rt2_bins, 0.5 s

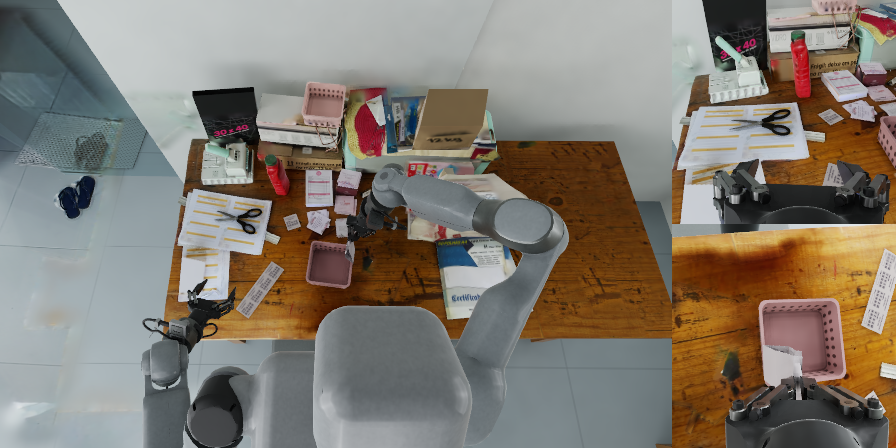R 454 -39 183, -12 28 -95, 19 95 25, 9. L 303 342 208, 80 -19 -56, -24 -97 -1, 89. Camera 35 24 1322, 38 -2 -92, 0 -100 2

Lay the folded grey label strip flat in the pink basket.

0 130 136 128 130 127 137 255 128 128 128 128 128 128 0
